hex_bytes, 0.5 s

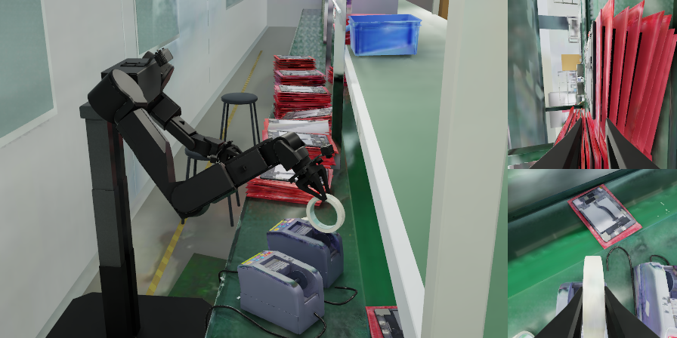R 188 592 1416, 59 71 -38, -55 1 -83, 20. L -37 743 2134, 88 19 -43, -19 98 5, 23. Camera 857, 0 34 94, 100 0 0

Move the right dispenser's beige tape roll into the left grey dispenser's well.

6B56F590F8238357DCDBB800800800800800800C15
